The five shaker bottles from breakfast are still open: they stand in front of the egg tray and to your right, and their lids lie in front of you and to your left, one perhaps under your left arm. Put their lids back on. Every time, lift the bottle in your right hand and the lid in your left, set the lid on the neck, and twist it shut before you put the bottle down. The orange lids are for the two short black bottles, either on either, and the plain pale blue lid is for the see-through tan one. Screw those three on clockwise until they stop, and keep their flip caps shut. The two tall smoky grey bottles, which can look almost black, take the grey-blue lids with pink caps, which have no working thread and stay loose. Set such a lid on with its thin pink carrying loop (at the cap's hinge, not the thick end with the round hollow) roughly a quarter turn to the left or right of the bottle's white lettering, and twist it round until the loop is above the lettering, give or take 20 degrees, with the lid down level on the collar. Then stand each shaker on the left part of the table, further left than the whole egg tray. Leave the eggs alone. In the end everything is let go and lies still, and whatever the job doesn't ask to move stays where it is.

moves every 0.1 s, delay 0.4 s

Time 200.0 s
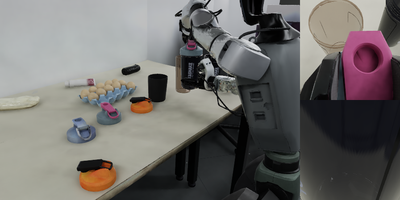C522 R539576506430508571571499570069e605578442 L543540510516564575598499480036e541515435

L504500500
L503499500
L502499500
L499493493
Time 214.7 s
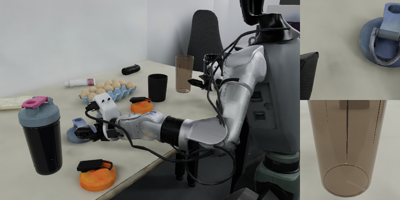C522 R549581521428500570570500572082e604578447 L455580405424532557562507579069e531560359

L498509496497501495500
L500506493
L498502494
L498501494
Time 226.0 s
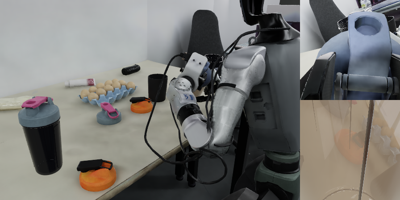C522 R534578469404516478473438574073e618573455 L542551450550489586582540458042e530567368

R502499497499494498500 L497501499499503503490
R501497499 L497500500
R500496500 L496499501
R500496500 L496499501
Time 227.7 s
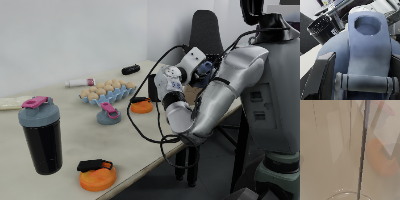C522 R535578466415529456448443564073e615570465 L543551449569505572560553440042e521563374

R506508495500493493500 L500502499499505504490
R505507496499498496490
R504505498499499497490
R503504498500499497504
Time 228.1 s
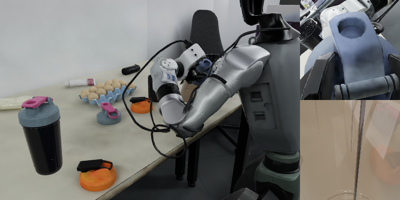C522 R535577466424536446435446554074e611567470 L544550448577515562543559432042e517560378

R503504498500499497500
R503504498
R503503498 L501498500
R502503499 L500498501
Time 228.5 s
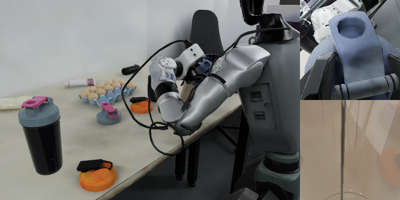C522 R535577465427538443432448552074e610567471 L544551448579518559540559430042e517560379

R502503499 L500498501
R501502500 L500498501
L499498501
L499498501
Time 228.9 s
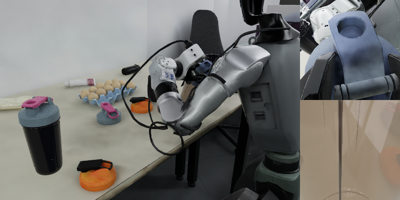C522 R536578465428539443432449552074e611567471 L544551448579518559539559429042e516560379

L499498501
R500501501500500500514 L499498502
R500501501500500500510 L499498502
R499500502500501501507 L499497503
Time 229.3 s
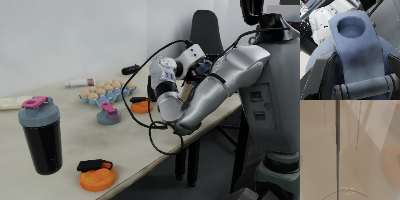C522 R536578465428539443431449551074e611567471 L544551448579519558538559429042e516560379

R498500505499503500500 L499497502
R498500505 L499498501
R499500504
R500503507 L500498498
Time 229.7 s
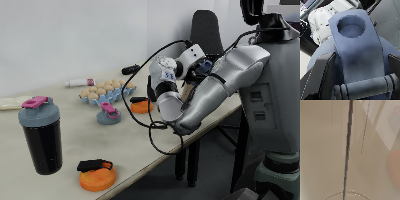C522 R537578463431540440429449549082e611567471 L544551448579519558538559429042e516559379

R501505509 L499497496
R503509515 L499494492
R504512519 L499492489
R505515524 L499490486
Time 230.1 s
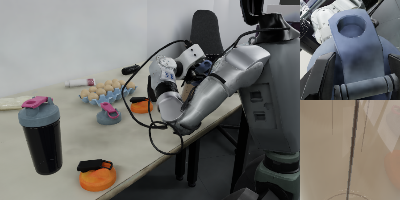C522 R536578464430539441430449550083e610567471 L544551448579518559539559430042e516559379

R506516526 L499490484
R507511521499506500500 L490490483499494499490
R508504515497510501500e514496500 L481491484497485499490
R511497513496516502500e526497495 L469493485496477499490
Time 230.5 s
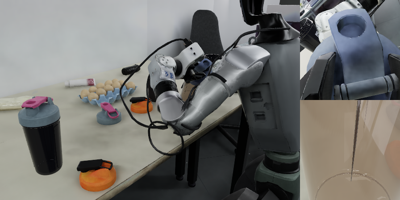C522 R537582468430540441429450550083e610566471 L543550447577518561540560431042e516558377

R512493514494519502500 L462492486497474498490
R515490515493523503500 L456492487498471497490
R518487520493526503500 L454492487497471497490
R521487522493528504500 L453493487497471496490
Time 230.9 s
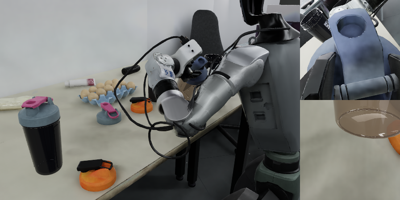C522 R541586475426539445432452556083e611566471 L537547442569519570550558436042e518555369

R521487522494528505500 L453495486497471495490
R523488523494528506500 L452497486497470493490
R525489524495527506500 L452498486497470492490
R526490524494528506500 L453498486497471491490
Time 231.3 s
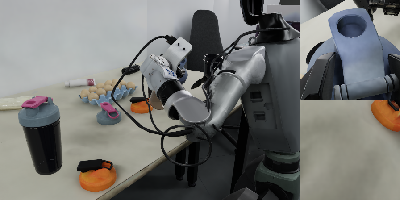C522 R548585478414534463450458576083e623565466 L520546438539520590572553456042e523551359

R527491524494528506500 L453500486498471491490
R529492524495528507500 L453502486498471490490
R530494525495527507500 L452503486498470489490
R532496525496527507500 L453504486498470488490
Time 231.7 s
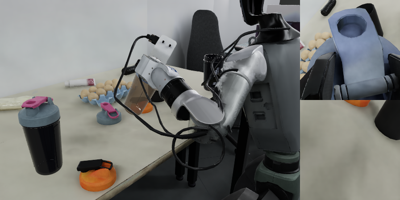C522 R556583485405528490480465591083e632564456 L502544434504521598587547486042e527549354

R533496524496527507500 L454504487499471489490
R535497524496527507500 L454505487500471488490
R536498524496527507500 L455508487500471488490
R538499524497528507500 L457511488500471486490
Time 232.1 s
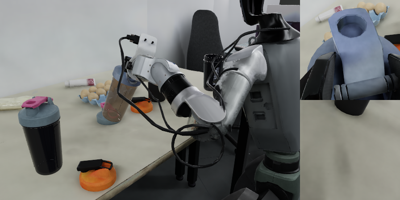C522 R566582492404521519513472595083e637563446 L485544429470522593590537520042e526548354

R540501523497528507500 L458513488500471486490
R541502524497528507500 L459514489501471486490
R542504524497527507500 L460517489501471486490
R542505523498527507500 L463517490501473486490
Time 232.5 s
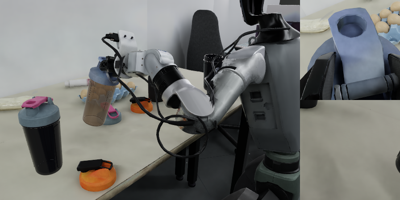C522 R577581500413514547544481588083e637563438 L468542425440524577580527554042e521546359

R542506523498526506500 L466519491501474486490
R538505521499524505500 L472520493500477487490
R535505520498522505500 L477520494500480489490
R529505517498519504500 L484520496499485491490
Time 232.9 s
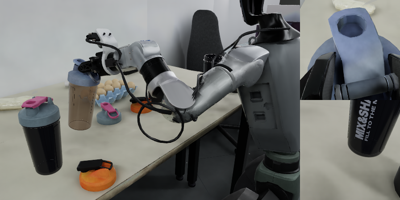C522 R589582508431508572571490570083e635565432 L453542422420529552557514581042e514545368

R524506517498517503500 L489518497499488493490
R516506510499511501500 L494516498499494497490
R511505504499506499500 L497514499
R507503500499502498500 L499510501
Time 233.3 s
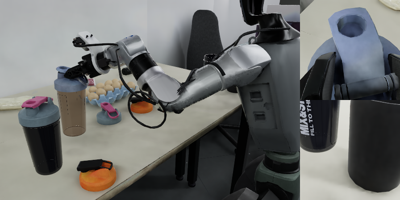C522 R600583515452504587587498549083e631567431 L443547420413539529533504594042e509545378

R505500500 L500507504
R505500500 L502508504
R504500499 L502509504498503500490
R503500499 L503509505498503499490
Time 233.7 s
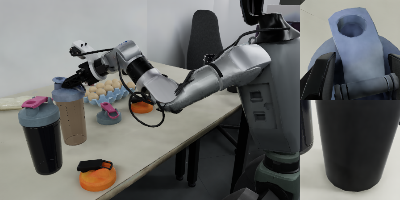C522 R604584519461504592592501539083e629569432 L441552419412543520524503597042e509547382

L503509504498503498490
L503509504498503498490
L503509504498504498490
L503509504498504498490
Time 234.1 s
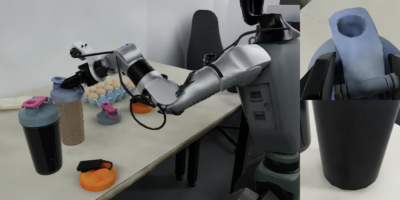C522 R605585519462505592592501538083e630569432 L440552418411541519522502597042e510548381

L503509504498503498490
L503508503498502498490
L502508502498502498490
L502508502498502498490
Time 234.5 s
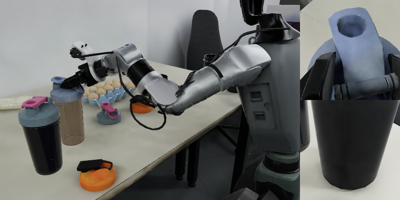C522 R605584518462505592593500538083e630569431 L440552419411540520523502597042e510548381

L502507502498501498490
L502507501498501498490
L502507501
L502507501
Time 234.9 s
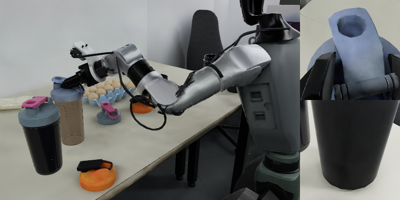C522 R605584518462505592593500538083e630569431 L440553419411540521524503597042e510548381

L502507500
L502506500
L502506501
L502506501
L502507500
L502506500
L502506501
L502507500499501498529
L502507500499501498529
L501505500499500498525
L500500500500500499507
L499498500
L500497501
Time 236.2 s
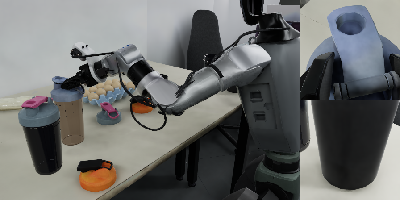C522 R605584518462505592593500538083e630569431 L440554419411541521525504597053e510548381

L500497501
L507491499
L515485497
L525475494
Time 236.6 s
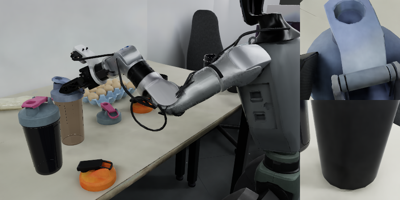C522 R605584518462505592593500538083e630569431 L441555419412543520525505597069e510548381

L530466492
L533468487502498503500
L535475483502497503500
L532501469503495503500
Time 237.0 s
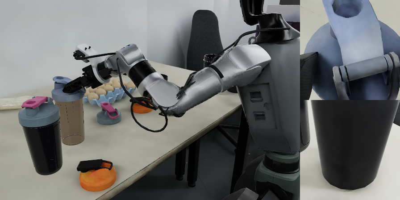C522 R605584518462505592593500538083e630569431 L444554419413545522526504596070e510549380

L528522458505493503500
L525534449505490502491
L521528446506489503491e547531468
L520527444504488502493e549523469
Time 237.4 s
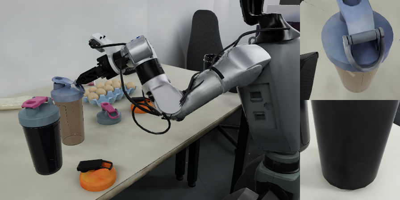C522 R605584518462505592593500538083e630569431 L456548414413545520524504597070e513552378

L521528444502489500500
L520525449501491499500
L519523451499492498500
L513519458498493498500
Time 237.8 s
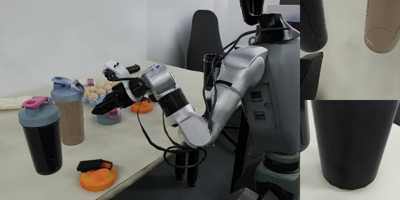C522 R605584518462505592593500538083e630569431 L466564398414549514516500599062e527564367

L508517464498494497500
L502508478498496500500
L500502486499497501500
L498497492499498502500
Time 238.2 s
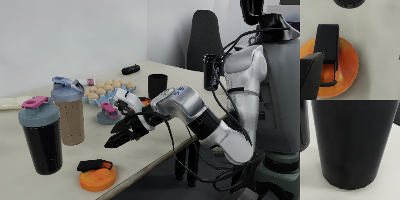C522 R605584518462505592593500538083e630569431 L475577381417555507507498600060e544568359

L498497494498498501500
L498497493498498501500
L499497494498498501500
L499498496
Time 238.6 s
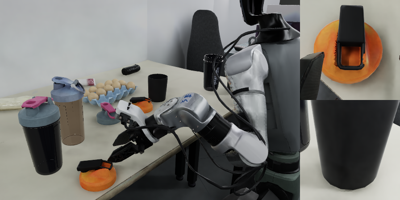C522 R605584518462505592593500538083e630569431 L477580375418557505504497600060e549567357

L499498497
L499499498
hold
hold
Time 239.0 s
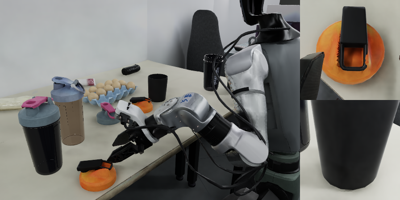C522 R605584518462505592593500538083e630569431 L476580374418557504504498600060e549567357

hold
hold
R498503507 L492504500
R497505513500500502500 L485508499499501501500
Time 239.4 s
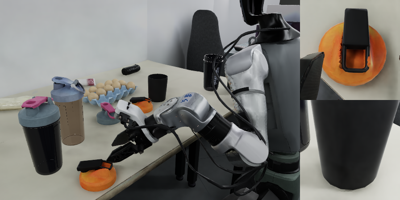C522 R605584518462505592593500538083e630569432 L476580374417556504503498600060e549567357

R495508520 L477513499
R494508523499501502500 L474516499
R494506524 L474516500
R494507523 L476517500
R494506520 L481514501
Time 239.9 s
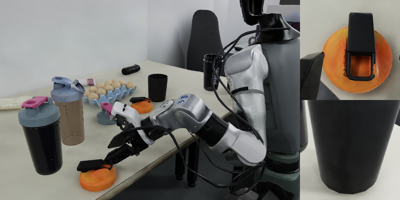C522 R604585521462505592593501538083e629570434 L473581373417556502503500600060e547567357

R494505519 L484512501
R495503516 L489508502500501500492
R495503514499500500500 L492505502500501500492
R496502509 L495502502500501501487
